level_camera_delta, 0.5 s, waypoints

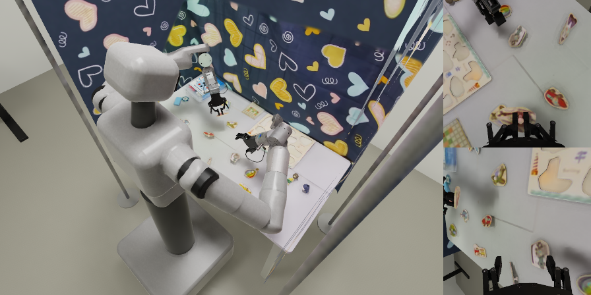R 101 1017 790, -46 77 45, 64 63 -43, 69. L -3 1005 970, 28 82 -50, -95 17 -26, 9. Camera 1118, 0 80 60, 100 0 0

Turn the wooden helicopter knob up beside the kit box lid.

R483505496498458480501 L463523552520514506491
